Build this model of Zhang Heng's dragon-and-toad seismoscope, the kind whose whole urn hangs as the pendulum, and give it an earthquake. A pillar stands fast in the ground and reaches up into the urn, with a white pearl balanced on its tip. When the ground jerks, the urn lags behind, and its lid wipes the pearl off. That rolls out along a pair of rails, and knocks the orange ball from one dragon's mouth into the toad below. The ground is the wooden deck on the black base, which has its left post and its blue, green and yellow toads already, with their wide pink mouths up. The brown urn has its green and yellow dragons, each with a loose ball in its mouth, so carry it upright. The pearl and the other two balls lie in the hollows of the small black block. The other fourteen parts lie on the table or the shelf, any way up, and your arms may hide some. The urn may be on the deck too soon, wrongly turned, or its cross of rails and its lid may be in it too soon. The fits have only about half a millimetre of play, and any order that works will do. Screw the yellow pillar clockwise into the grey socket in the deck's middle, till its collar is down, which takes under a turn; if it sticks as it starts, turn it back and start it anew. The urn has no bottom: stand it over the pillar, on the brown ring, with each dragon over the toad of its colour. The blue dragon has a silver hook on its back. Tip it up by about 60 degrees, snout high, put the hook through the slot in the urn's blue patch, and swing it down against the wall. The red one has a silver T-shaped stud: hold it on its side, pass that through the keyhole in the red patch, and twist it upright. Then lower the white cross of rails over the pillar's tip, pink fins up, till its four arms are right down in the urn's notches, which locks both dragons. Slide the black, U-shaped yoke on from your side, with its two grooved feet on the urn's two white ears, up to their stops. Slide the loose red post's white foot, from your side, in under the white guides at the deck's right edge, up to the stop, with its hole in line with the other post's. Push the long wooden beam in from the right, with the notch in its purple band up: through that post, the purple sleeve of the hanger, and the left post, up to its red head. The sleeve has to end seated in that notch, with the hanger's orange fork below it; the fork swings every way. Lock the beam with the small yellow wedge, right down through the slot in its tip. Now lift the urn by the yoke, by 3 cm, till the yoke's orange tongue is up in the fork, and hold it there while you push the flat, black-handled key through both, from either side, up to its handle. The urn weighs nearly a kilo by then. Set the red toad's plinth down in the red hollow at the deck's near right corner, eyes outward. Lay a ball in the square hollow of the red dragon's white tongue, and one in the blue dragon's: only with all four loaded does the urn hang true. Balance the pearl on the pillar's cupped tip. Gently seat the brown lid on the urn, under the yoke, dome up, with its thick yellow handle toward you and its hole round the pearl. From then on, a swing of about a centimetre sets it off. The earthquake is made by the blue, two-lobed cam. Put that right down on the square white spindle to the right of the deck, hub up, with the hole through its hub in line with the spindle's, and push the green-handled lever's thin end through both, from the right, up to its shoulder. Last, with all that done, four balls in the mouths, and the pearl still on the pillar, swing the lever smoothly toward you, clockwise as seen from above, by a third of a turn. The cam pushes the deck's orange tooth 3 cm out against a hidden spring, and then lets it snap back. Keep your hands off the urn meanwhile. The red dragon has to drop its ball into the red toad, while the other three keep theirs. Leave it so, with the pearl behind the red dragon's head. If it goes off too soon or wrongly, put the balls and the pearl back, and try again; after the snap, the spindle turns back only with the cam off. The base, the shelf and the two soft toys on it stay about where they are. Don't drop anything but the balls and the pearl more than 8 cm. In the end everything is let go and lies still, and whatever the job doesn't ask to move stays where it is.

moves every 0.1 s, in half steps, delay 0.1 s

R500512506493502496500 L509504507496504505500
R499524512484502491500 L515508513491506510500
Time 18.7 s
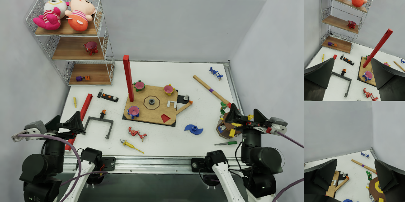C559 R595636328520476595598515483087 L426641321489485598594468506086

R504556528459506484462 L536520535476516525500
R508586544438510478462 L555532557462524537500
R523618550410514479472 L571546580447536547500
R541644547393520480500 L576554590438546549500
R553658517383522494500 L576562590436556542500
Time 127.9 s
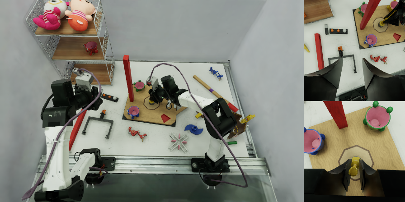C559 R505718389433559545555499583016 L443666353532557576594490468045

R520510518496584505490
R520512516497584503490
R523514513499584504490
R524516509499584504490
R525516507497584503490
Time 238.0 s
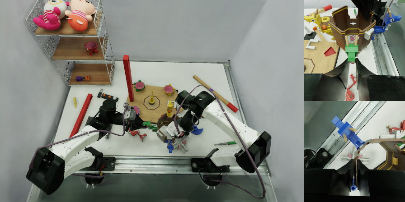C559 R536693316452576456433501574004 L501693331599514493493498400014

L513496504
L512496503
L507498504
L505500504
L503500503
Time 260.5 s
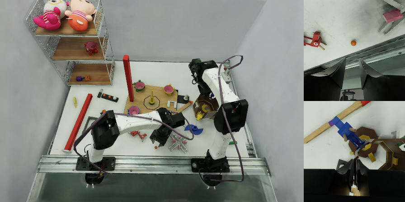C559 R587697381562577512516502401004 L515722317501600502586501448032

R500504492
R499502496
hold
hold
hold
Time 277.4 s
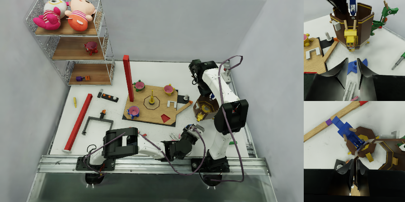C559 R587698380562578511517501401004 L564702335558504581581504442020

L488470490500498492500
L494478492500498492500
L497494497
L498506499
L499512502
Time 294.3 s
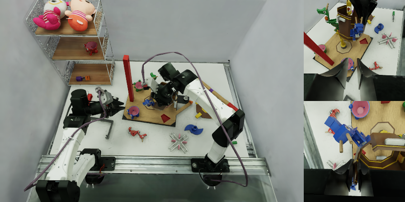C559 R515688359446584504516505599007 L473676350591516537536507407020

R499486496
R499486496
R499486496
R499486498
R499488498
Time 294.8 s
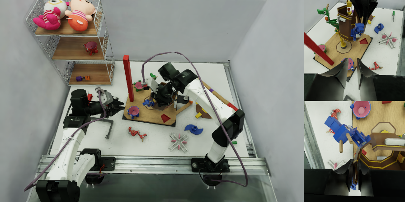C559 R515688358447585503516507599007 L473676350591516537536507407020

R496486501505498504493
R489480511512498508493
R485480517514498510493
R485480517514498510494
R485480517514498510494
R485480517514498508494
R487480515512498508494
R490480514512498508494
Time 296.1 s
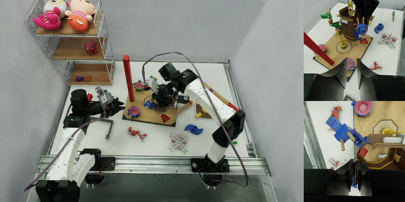C559 R516687358447585503515506599005 L473676350591516537536507407020

R516484500
R521488500
R523488498
R524490494
R525488492
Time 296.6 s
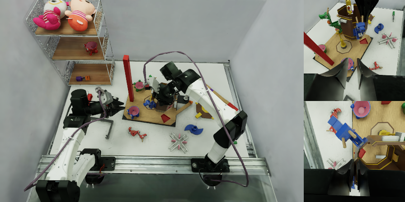C559 R516685358446584505514503599004 L473676350591516537536507407020

R527486493
R527484491
R527482491
R527480491
R527478491
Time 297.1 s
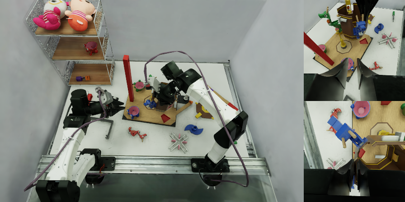C559 R517684358445583505513503599004 L473676350591516537536507407020

R527480491497504497496
R527484493497504497496
R525488492495504496496
R525488492495504496496
R525488492495504496496
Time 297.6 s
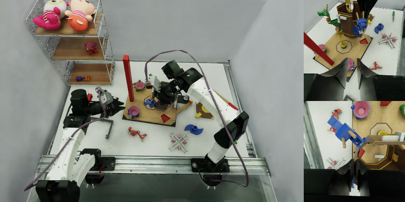C559 R517683358444583505513503599004 L473676350591516537536507407020

R525492492495504496496
R523492494497504495496
R518496495497504495496
R513498497
R512502503502504494496
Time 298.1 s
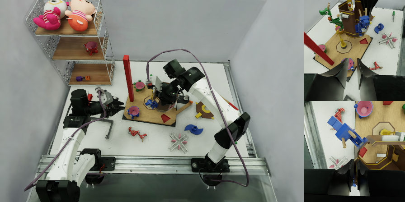C559 R518680356443582502512506599004 L473676350591516537536507407020

R512510508502504492496
R512514510500506492496
R512514510500506492496
R509514511500504492496
R508512508500504494496
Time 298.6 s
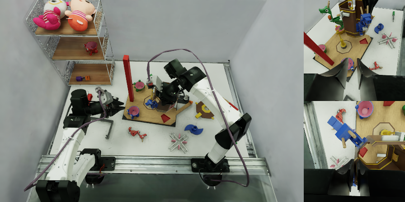C559 R519680356444583503512505599004 L473676350591516537536507407020

R506512508
R502510507
R501510504
R499508502
R498508501
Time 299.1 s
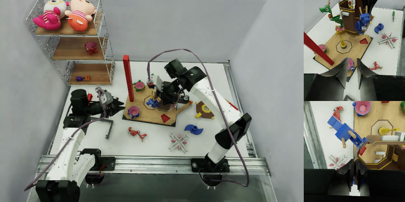C559 R520680357445584504513504599004 L473676350591516537536507407020

R498508501
R498508501
R498508501
R498506499
hold
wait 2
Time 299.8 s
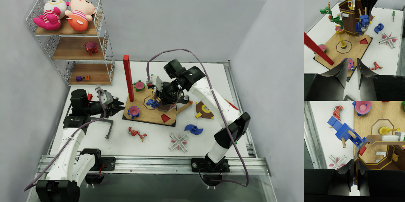C559 R520681357446584503514505599004 L473676350591516537537507407020

R499498498
R501498496502500501496
R502492494504502499496
R505488491
R508480488508502500496
R509474484513502499496
R508466479516502500496
R506458479518502501496
R496452476520502502496
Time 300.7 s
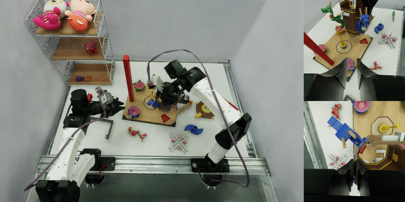C559 R521680356447585507516502599004 L473676350591516537537507407020

R492454477520500504496
R489456480520502504496
R490454485522502504496
R489452489524502505496
R486450490524502505496
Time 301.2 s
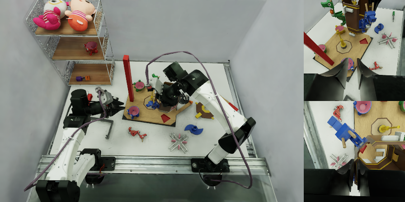C559 R520677352448585511516497599004 L473676350591516537537507407020

R487452494521502506496
R488454499521500508496
R493456502521500508496
R495456505521500508496
R495456505519500507496
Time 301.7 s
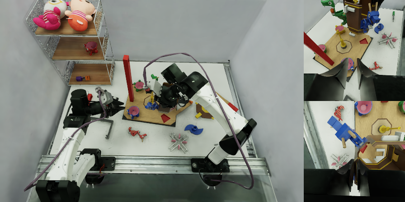C559 R519676351449585512516495599004 L473676350591516537537507407020

R493458504518500509496
R493458504518500509496
R495462505516500509496
R495470505512500508496
R496482507507500504496
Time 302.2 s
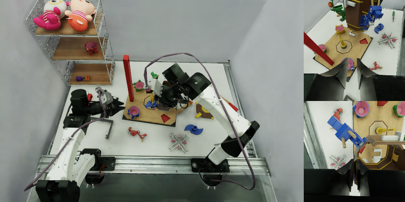C559 R518671350446582517516490598004 L473676350591516537537507407020

R496498507
R496508505
R497512503
R497512503
R497512503
R497512503
R497512503
R497510503
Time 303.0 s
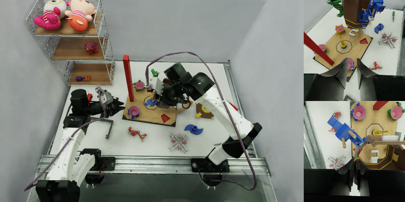C559 R518669351445581519516488598004 L473676350591516537537507407020

R498508501
R499504502
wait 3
R499500502
hold
R495500511
R489500518
R482498526
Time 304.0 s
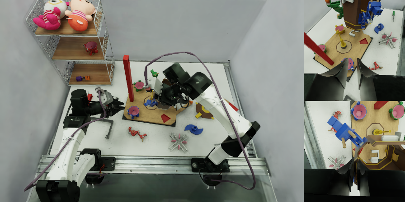C559 R517671352446582518516489598004 L473676350591516537537507407020

R479496529
R479492529
R482492528504498501496
R484492529
R484494527
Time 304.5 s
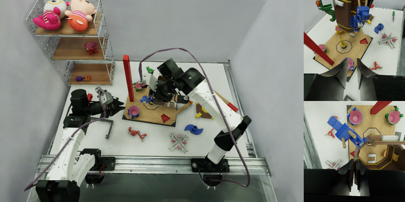C559 R512671357446582519515488598004 L473676350591516537537507407020

R484494527
R489496524
R496496515
R501496511
R504496509
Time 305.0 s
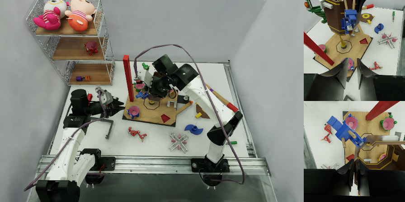C559 R507671363445581520515486598004 L473676350591516537537507407020

R506496510
R506496508
R509496507
R509496505
R512496501
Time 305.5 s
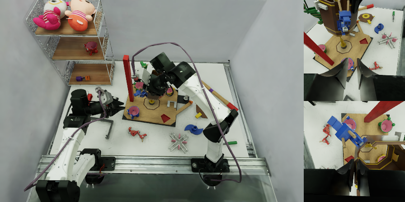C559 R505671365445581520514486598004 L473676350591516537537507407020

R515496500
R515496498
R515496498
R515496498
R515498498
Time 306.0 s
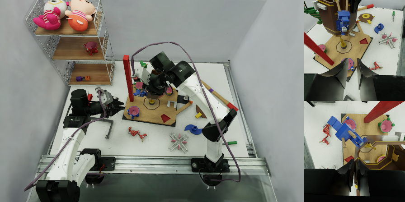C559 R505671365445581519514486598004 L473676350591516537537507407020

R513498497
R509496496
R504496495
R499496496
R499498498
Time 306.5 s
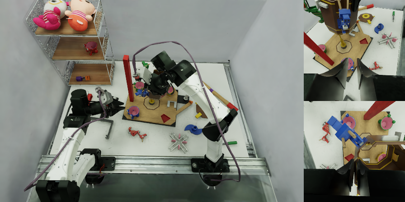C559 R507671365446582519515487598004 L473676350591516537537507407020

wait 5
R498500499
R498502501
R496512505
R494522507499502502496
R493536509498502499496
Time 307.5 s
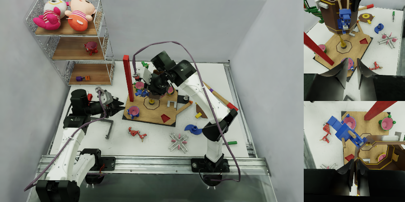C559 R506671365446582518515488598004 L473676350591516537537507407020

R495546509496502499496
R495538511496502499496
R492534514496502499496
R488532520494502498496
R485542523493502496496
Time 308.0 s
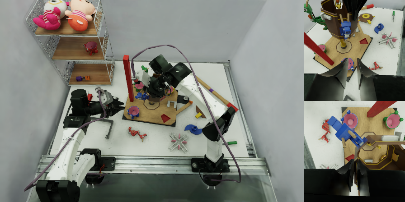C559 R506678366448584516514491599004 L473676350591516537537507407020

R483552524490502493496
R482554526490502493496
R483548524490502493496
R486542521491500495496
R486540519491500495496
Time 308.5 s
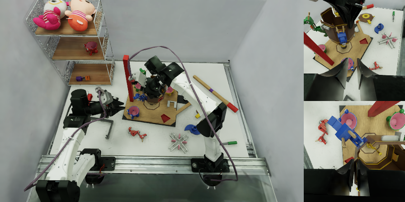C559 R502687371452587511514495599004 L473676350591516537537507407020

R489544518491502495496
R489548516493502496496
R490552514495502496496
R493554510
R496558507
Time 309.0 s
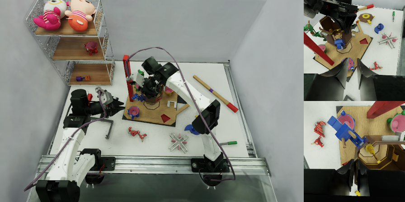C559 R500693374452587510514497599004 L473676350591516537537507407020

R499556502495502496496
R503544497
R502530499
R503528497
R506522493
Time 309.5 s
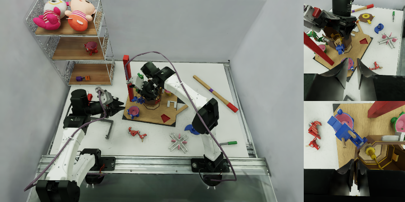C559 R500701374454588508514498599004 L473676350591516537537507407020

R506514493
R507508491498502499496
R507504491
R507500491
R510500488
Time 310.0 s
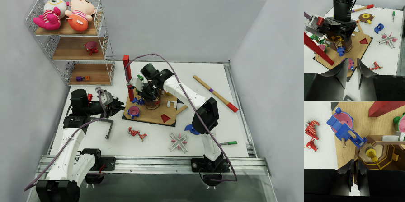C559 R500705374454588508514498599004 L473676350591516537537507407020

R510496488
R510496488
R510494488
R510494488
R510492488
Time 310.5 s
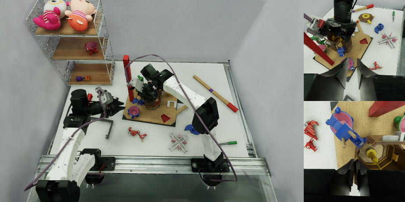C559 R500706374455589507514499599004 L473676350591516537537507407020

R507486491
R504484495
R503488497
R503498497
R501506498
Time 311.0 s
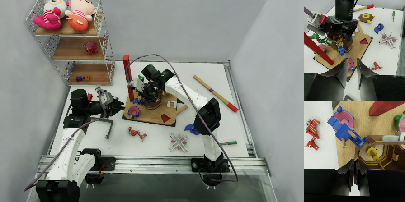C559 R501703373453588509514498599004 L473676350591516537537507407020

R501510498
R502510499
R502510499
R502510499
R501508498
R500508500
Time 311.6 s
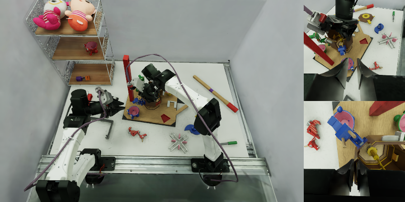C559 R501703373454588508515499599004 L473676350591516537537507407020

R500508500
R500508500
R499506502
R499506502
R499508502
R498508501
R497512503
R497516503
R497520503
R499524504
R499526504
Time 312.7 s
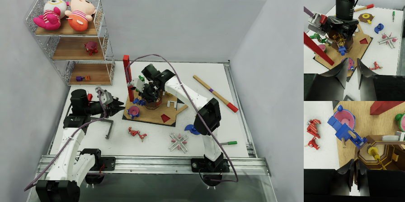C559 R501705373454589507515499599004 L473676350591516537537507407020

R496524505
R494518507
R493514509
R493510509
R494508507501500502496
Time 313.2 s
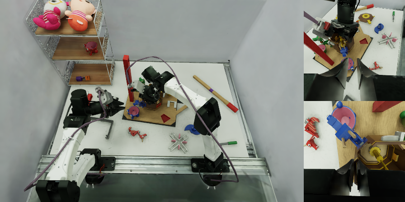C559 R502708372455589507515500599004 L473676350591516537537507407020

R494504507
R494504507
R494504507
R494504507
R494504507
R496504505
R499504504
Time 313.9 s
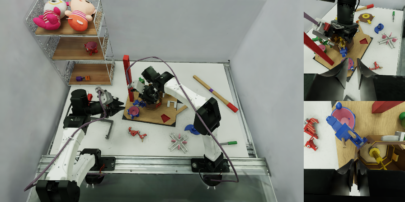C559 R501708373454589507515500599004 L473676350591516537537507407020

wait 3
R500500500 L492502506493490502500
L484506512484482504500
R500500500500500500531 L457502527466456509500
R500500500500500500531 L433492539452434516500
R502500499500500500527 L398474538444410522500
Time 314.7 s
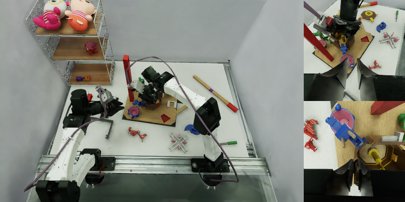C559 R500708375452587510515497599032 L470676353585523547548499413020

R510504486493500494500 L376470525437396526500
R512506479492500492500 L368476502439394526500
R515506477492500492500 L370480482443400524500
R519500478492498492500 L396490473455422519500
R518492480491498493500 L418494473467442514500
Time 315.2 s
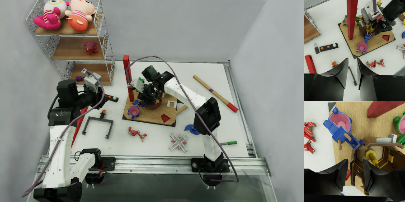C559 R500708374453588509515498599034 L450666356545549575588491453020

R522472481495496496500 L450502478479464509500
R521452485497496503500 L471504486486478504500
R517432478499486518500 L484502491493488502500
R511412468500478535500 L490494497498492501500
R502416440502460552514 L492490500502494501500
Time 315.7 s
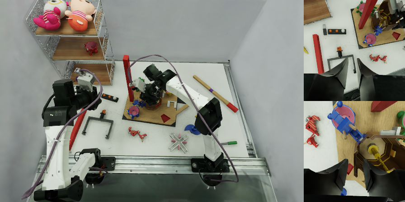C559 R504701373450587506512500599034 L444667353534558574593490466020

R497438414502444565514 L494488500502494501500
R492494396501432563510 L496488501
R486536394502424561500 L498490501
R482578401501426548500 L499494502
R482604408499428539500
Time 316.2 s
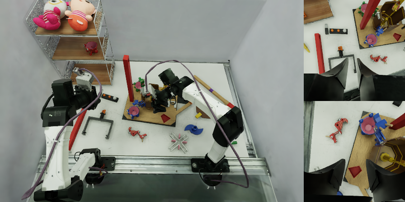C559 R508701354429569484478501598047 L443666353531558576594490468020

R482606416499438533500
R479604419498446531500
R475596426493458523500
R469588427489468516500
R467562439490478512500
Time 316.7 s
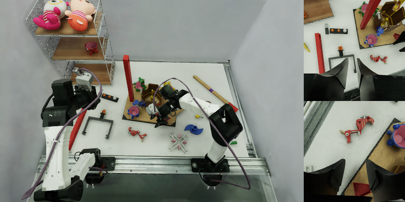C559 R507719342430561463452498588047 L443666353531558576594490469020

R470542450491486510500
R481526465490492507500
R487518473488494505500
R492516475487496503500
R495518474485496500500
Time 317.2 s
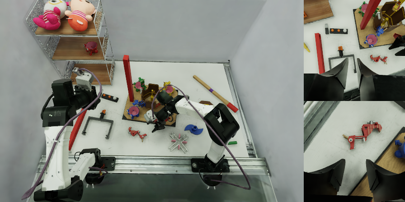C559 R504722339429559461448493585047 L443666353531558576594490469020

R497518472485496500500
R497518472484496500500
R499518475486498498500
R501512482490498499500
R501504488
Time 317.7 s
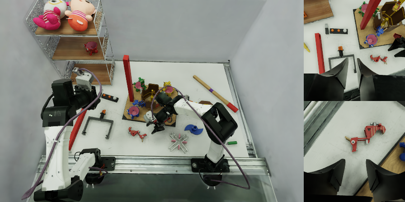C559 R504725336430557457447498585047 L443666353531558576594490469020

hold
hold
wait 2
R496502501
R491502502502502501500
R478512496
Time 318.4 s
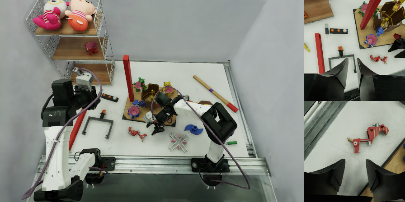C559 R503725336430556456446499584047 L443666353531558576594490469020

R467520491501502502500
R459530484
R455536481
R461534485
R465528490504504499500
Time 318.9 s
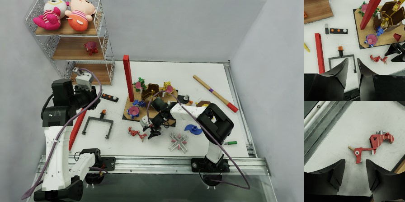C559 R497730329430554454445500583047 L443666353531558576594490469020

R476520504504504499500
R483514510507504498500
R492512514507506498500
R496508515507504496500
R498508516507504496500
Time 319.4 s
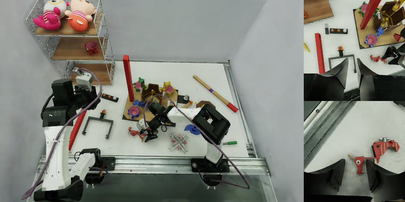C559 R494731328429553453445501584047 L443666353531558576594490469020

R498508514507504496500
R500508515507504496500
R498506514507504498500
R499504512505502497500
R498502508
